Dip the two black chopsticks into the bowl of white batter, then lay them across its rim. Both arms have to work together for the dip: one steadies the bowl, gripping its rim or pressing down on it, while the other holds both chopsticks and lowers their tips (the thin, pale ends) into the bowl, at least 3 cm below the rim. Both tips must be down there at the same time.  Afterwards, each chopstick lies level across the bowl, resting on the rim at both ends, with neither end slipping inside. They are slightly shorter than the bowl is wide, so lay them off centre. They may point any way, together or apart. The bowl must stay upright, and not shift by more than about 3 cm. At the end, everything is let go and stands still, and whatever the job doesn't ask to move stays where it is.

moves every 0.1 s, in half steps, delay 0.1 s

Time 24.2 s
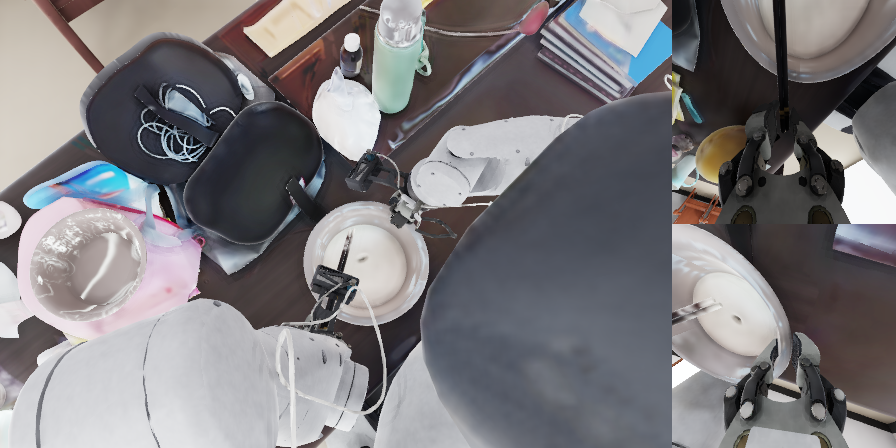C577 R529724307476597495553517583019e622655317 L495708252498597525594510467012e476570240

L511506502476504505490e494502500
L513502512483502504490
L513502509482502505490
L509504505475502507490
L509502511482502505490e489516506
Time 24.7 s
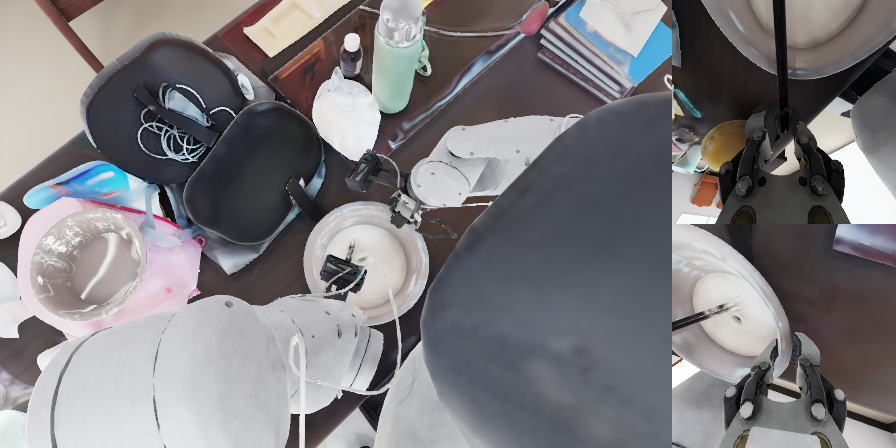C577 R529724307476597495553517583019e622655317 L497710252493600504593508464012e477571241

L506500511492502503490e470520500
L509502502
L506502503
hold
hold
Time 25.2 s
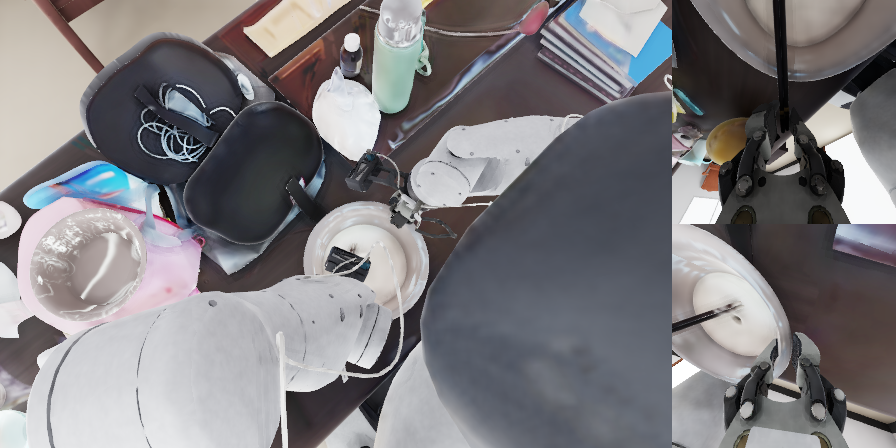C577 R529724307476597495553517583019e622655317 L497710253491600500592508463012e474573241

L501498501504500498490
L499496501508500497490
L494492500517500494490
L487486502527500492490e449496467
L485488505531500490490e440502461
L489492509533498487490
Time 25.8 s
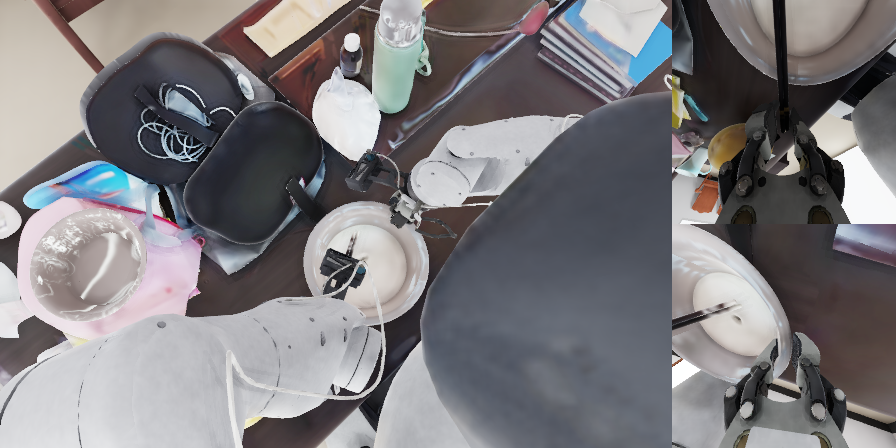C577 R529724307476597495553517583019e622655317 L496707256497598519593510463012e468573237

L487512529532498489490
L489526542528498490490
L491522530517498494490
L494522524510500495490
L496522528510500495490
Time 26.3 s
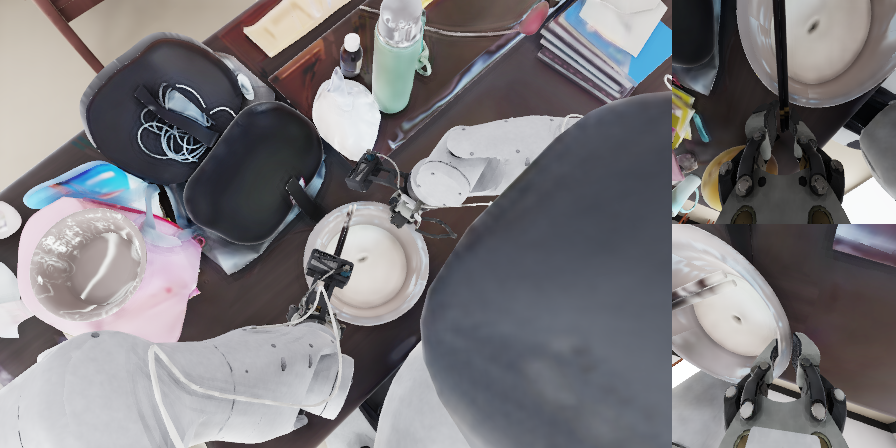C577 R529724307476597495553517583019e622655317 L493711264504592539594511466012e459580235

L495522526508500497490e483534504
L498518520506500497490
L498514517506498497490
L499508510
L500510503
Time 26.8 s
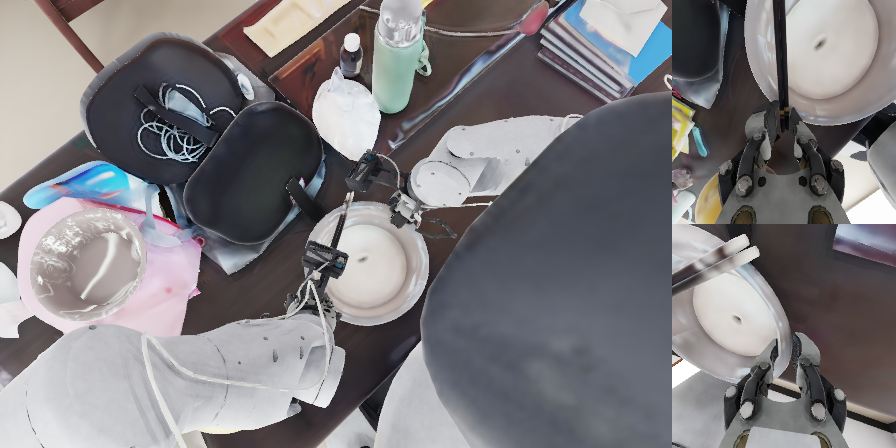C577 R529724307476597495553517583019e622655317 L493715269506590544594510467012e457586236

L500510503
L501512501
L500512500
L500510500
L500508500
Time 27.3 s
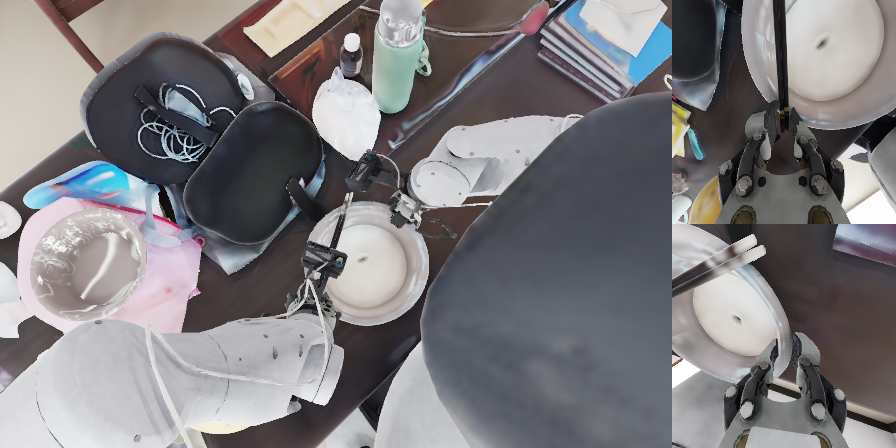C577 R529724307476597495553517583019e622655317 L493718269506590544594510467012e457588236

L501506501
L500504500
hold
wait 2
R500500500500500500527 L501500501503500500521
R500500500500500500527 L500500500503500500521
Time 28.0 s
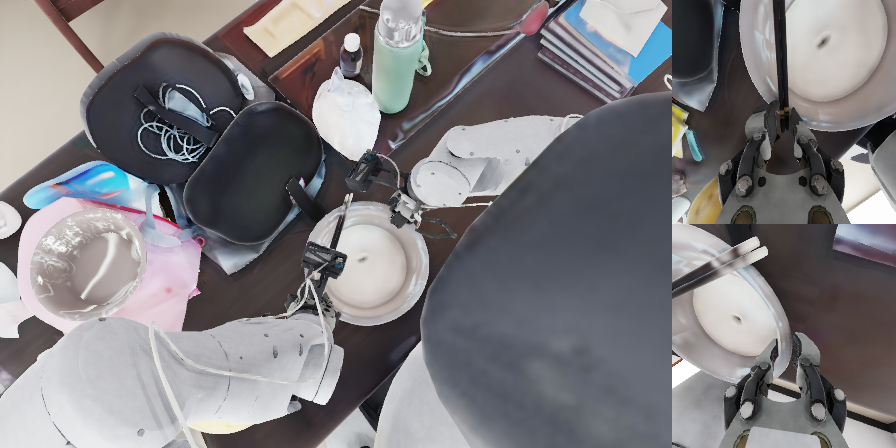C577 R529724307476597495553517583022e622655317 L493719269506589545594511467015e457589237

R500500500500500500522 L501500499500500500516
R500500500500500500505
hold
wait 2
R501492501 L499490501
R504482501 L499480501
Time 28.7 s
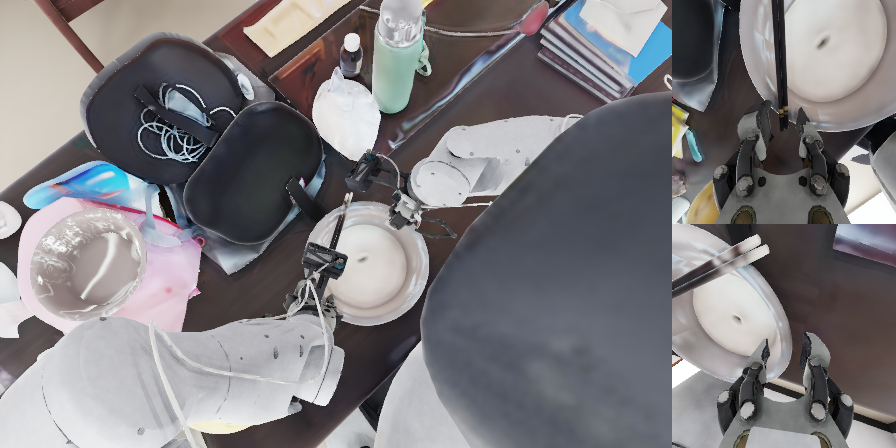C577 R529724307476597495553517583044e623654317 L493718269506589545594510467031e456587236

R513458509 L493454496
R521440516 L490436491
R539434541 L463432472
R553436557 L443440453
R548456555 L444460454e477452430
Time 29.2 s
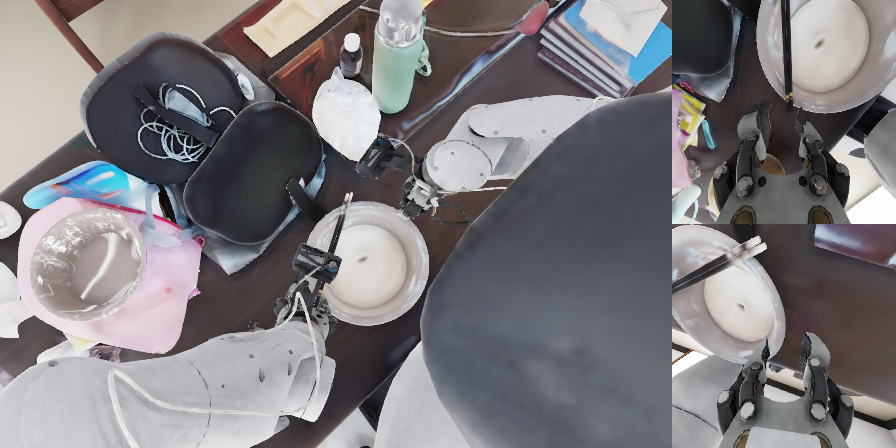C577 R536710312476597493553519583044e628647319 L487705263506589545594510467031e456576228

R531474537 L462476470e481474450
R521484519 L477484481
R515486516 L481488485
R512488514 L484490488
R509490511 L488494489
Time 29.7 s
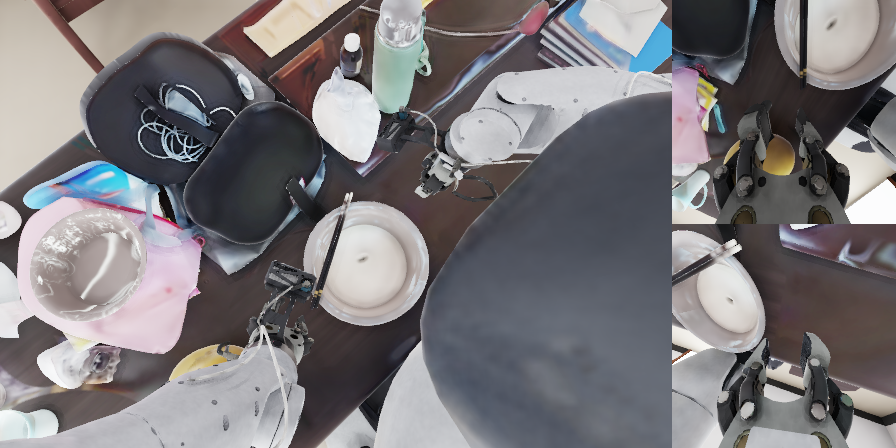C577 R542706318476597495554518583044e635637320 L480700258506589545594511467031e453569219

R507494507 L493496493
R506496505e504480504 L494496495
R506496505 L494496495
R506492508 L493496493
R505492507 L494496492
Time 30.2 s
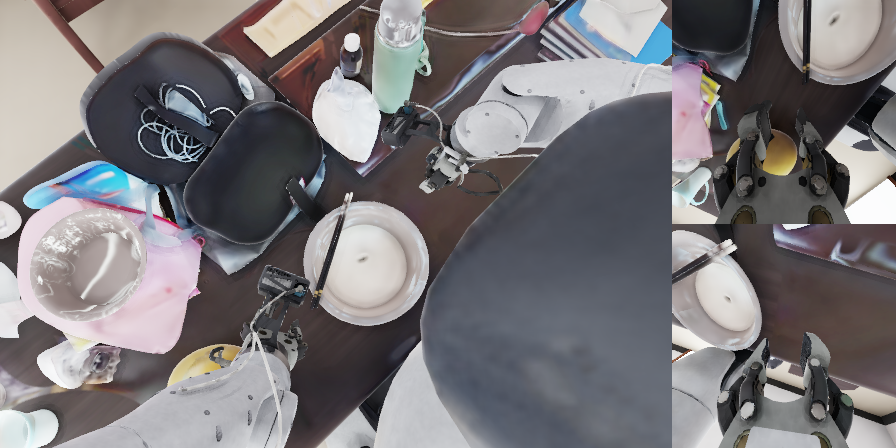C577 R543705319476597495554518583044e636634320 L479699257505589545594511467031e453567217

R505492507 L493494493
R503494506 L496496496
R500498503
hold
hold
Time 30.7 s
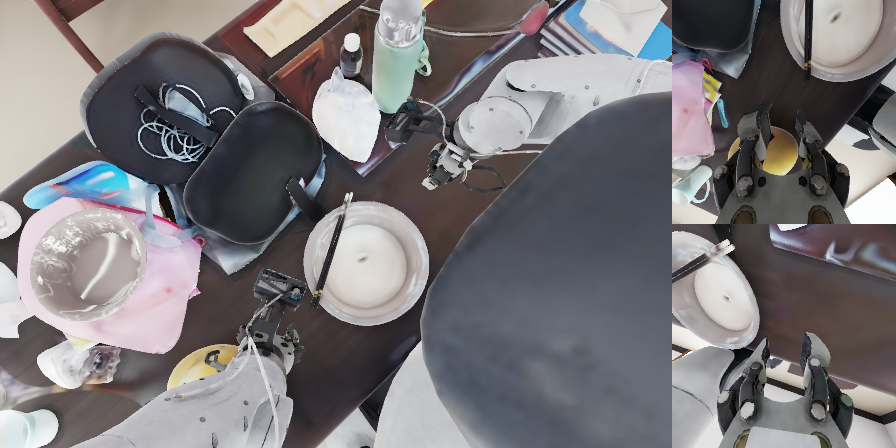C577 R544704320476597495554517583044e637633320 L478699256505589545594511468031e454566216

hold
hold
hold
hold
hold
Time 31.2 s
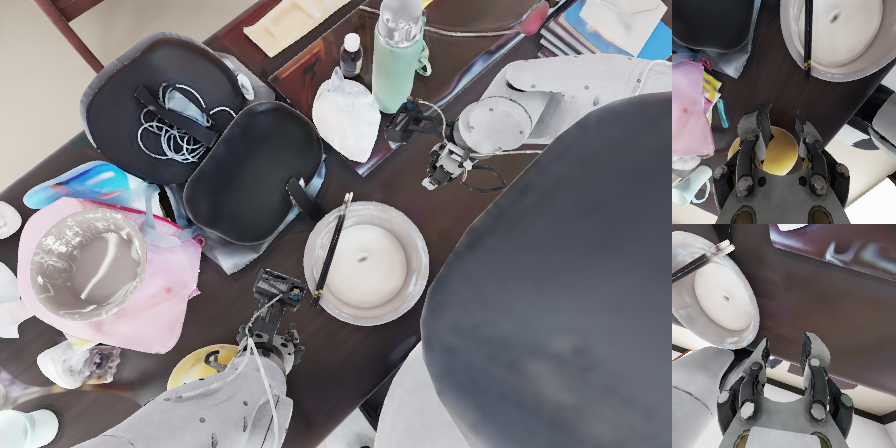C577 R544704320476597495554517583044e637633320 L478699256505589545594511467031e453566216

hold
hold
hold
hold
hold
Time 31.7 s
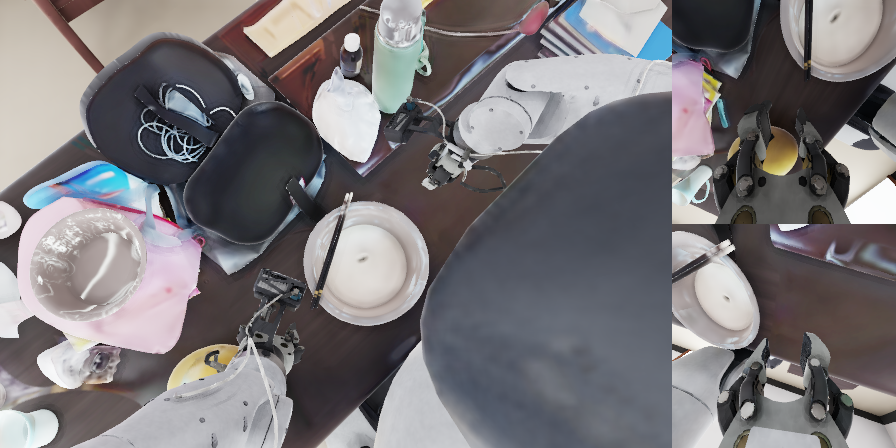C577 R544704320476597495554517583044e637633320 L478699256505589545594511467031e453566216

done
